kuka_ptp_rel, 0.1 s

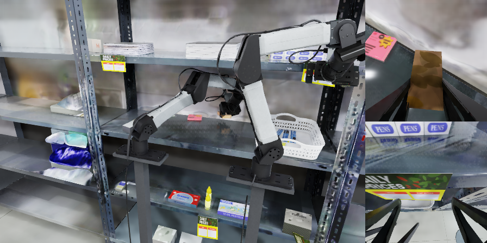R joints -72 68 78 -77 -53 -61, 195 -399 319, 83 1 -55, 1 -100 0, 98. L joints -35 157 145 -62 -39 -63, 531 -4 45, 53 40 -75, 58 -82 -3, 53. Camera -729 -228 473, 88 33 -35, 36 -93 1

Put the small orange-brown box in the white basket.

L: PTP_REL {A1 -0.02, A2 -0.03, A3 0.05, A4 -0.12, A5 0.04, A6 -0.06}
L: GRIP(12.4)
